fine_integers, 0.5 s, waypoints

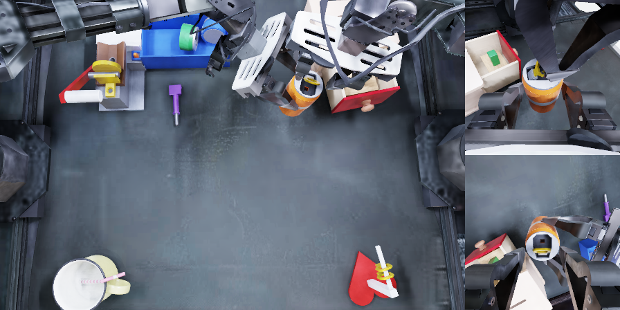R 105 -130 213, 1 17 -99, 29 94 16, 43. L 107 -116 153, -42 -64 -64, -89 43 16, 53. Camera -108 3 744, 18 0 -98, -2 -100 0
10550,-13044,21298,-4505,-30787,-2608,4299,10743,-11628,15281,12921,-19006,4098,5318

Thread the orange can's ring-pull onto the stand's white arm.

10755,-12849,20298,-4476,-30823,-2594,4422,10797,-11628,15184,12921,-18976,4059,1236
